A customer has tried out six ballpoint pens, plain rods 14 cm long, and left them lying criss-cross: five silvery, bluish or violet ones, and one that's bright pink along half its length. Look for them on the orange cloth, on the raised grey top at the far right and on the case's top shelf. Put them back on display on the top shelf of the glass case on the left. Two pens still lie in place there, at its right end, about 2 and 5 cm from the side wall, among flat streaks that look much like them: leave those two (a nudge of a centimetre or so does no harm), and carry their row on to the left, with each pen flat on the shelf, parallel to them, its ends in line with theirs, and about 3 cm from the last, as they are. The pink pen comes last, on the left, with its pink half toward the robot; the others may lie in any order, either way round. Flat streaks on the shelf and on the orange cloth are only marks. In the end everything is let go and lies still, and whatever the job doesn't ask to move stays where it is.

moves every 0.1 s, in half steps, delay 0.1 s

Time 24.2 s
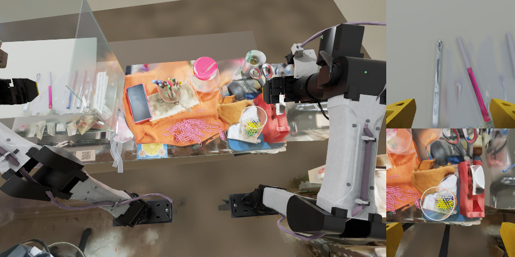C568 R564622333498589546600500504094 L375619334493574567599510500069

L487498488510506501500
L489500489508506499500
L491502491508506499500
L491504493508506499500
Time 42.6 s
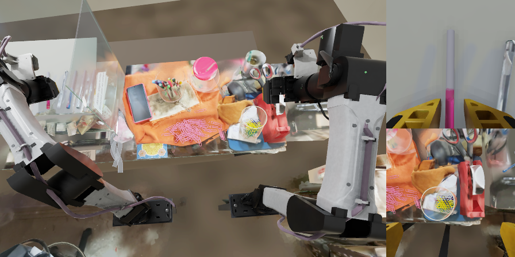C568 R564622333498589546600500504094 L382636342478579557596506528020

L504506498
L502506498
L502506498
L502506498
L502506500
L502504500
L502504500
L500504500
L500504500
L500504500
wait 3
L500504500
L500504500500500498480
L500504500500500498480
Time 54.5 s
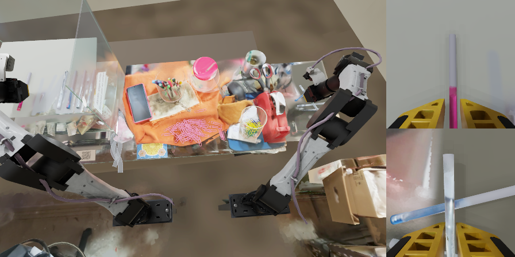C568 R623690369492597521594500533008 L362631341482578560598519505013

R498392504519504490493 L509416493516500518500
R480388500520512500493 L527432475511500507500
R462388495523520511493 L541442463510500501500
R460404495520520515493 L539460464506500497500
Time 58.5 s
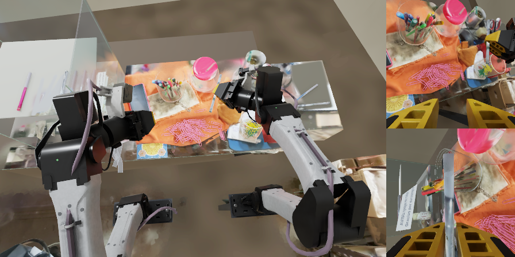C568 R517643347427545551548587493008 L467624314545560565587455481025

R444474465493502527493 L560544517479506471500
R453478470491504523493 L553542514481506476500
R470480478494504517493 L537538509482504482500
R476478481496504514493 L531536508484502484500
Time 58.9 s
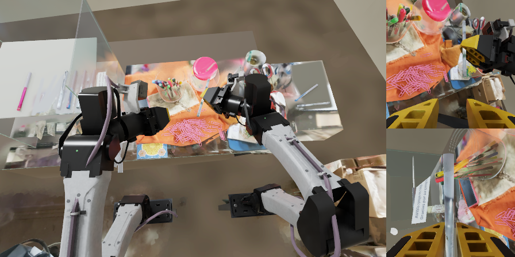C568 R508642343421537548537592490008 L476628317556557561580444479025

R478476483499504512493 L529532508488502486500
R476476483501502512493 L528534505488504486500
R485478488501502508493 L518532502487502490500
R489480489501502508493 L516532504489504493500
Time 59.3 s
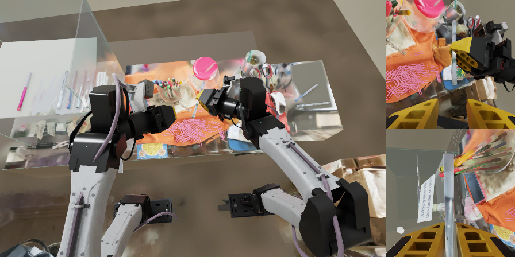C568 R505642341419534548532594487008 L481629318559555559576439480025

R487478488503502508493 L518530504491504493500
R484478484503502508493 L520532504489504493500
R488478486503502506493 L516532502489504495500
R489476489505502507493 L514530504491504495500
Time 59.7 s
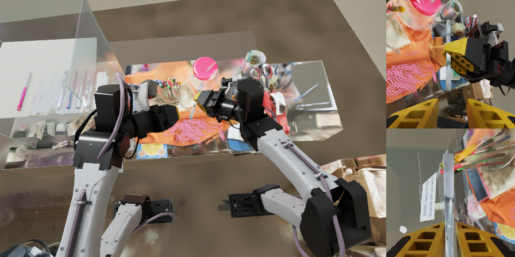C568 R502642340418533547529595485008 L483630319562554557574436480025

R489474489505502509493 L514530504491504495500
R491478489505500507493 L512530501491504495500
R495478489503500504493 L508528501491502495500
R497478492505502505493 L506526501492502497500
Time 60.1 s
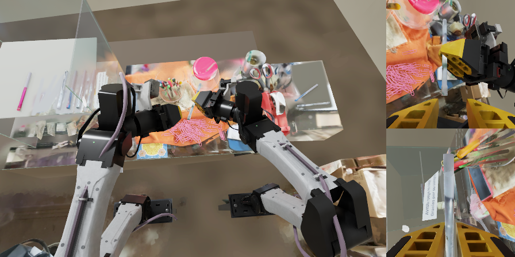C568 R501642339418531547527595485008 L484631320563553556573435480025

R497478492506502503493 L506526501492502497500
R497478492506500503493 L504526500494504499500
R497478494506500503493 L504526500494502499500
R497482494 L502520498494502499500
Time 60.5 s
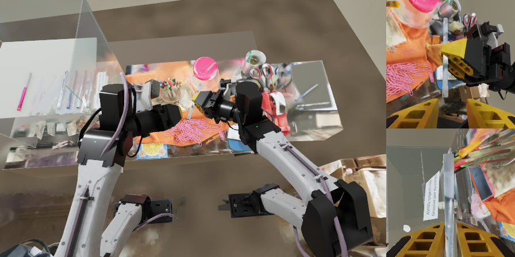C568 R501641339417530548526595486008 L485632320563554556573434481025

R498490498 L502510498
R500494500 L502504500
hold
hold
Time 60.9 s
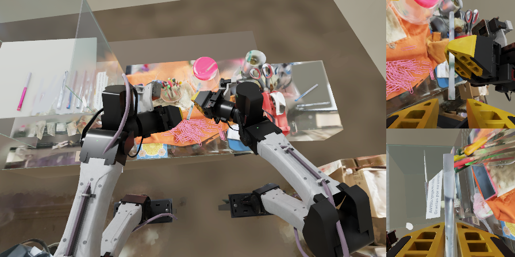C568 R501639338417529548526596487008 L485634320564555554572433482025

hold
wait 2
L511510505
L521520511
L526530515
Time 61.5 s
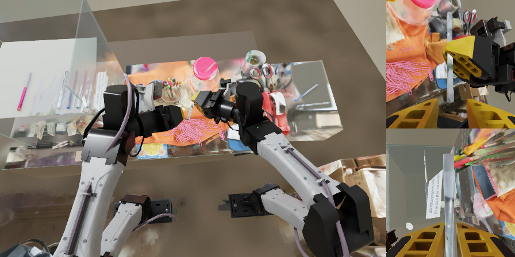C568 R501639338417529548526596487008 L488635320566553554571433478025

L522532519496496502500
L512524516496494503500
L508520515496492503500
L506516515498492504500
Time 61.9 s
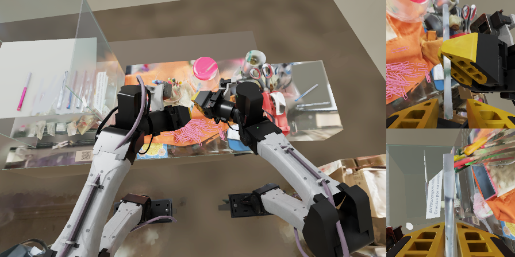C568 R501639338417529548526596487008 L491638322566553552571433478025

L506518515498494502500
L504518515496494502500
L505516513496494503500
L505514513498494504500
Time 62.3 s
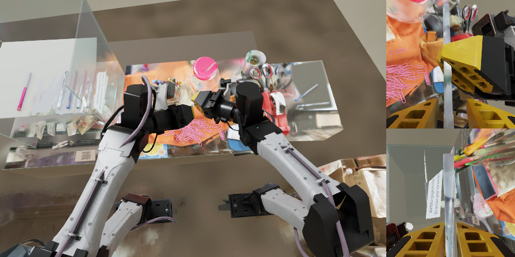C568 R501639338417529548526596487008 L494641324566554552571433479025

L503510512500494502500
L503512512500494502500
L499510508498494504500
L497508506498494504500
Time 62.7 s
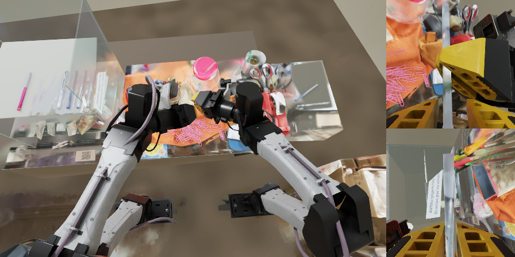C568 R501639338417529548526596487008 L495642325566554552571433479025

L493504505498494504500
L493504505498494502500
L493502505500494502500
L493504505
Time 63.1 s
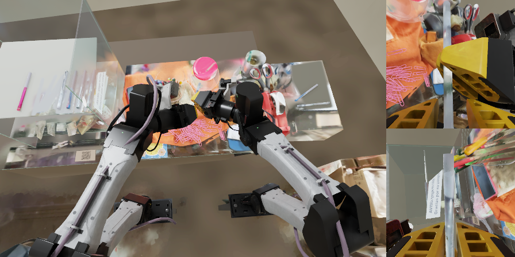C568 R501639338417529548526596487008 L495642325566554553571433480025

L496504503
L496502503
hold
hold
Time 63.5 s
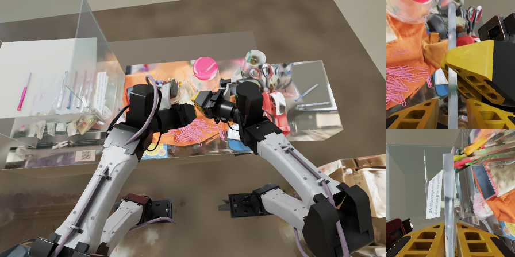C568 R501639338417529548526596487008 L495642326564555554572434481025

hold
L500498500500500500474
L500498500500500500474
L500500500500500500492
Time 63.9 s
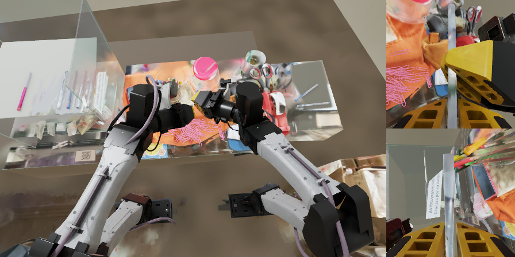C568 R501639338417529548526596487008 L495642326564555554572433481008

L500500500500500500493
L500500500500500500493
R502496498502500500533
R506496497502500500533
R522492487502500500521 L485494490500500504493
R537492478 L470486480499500506493
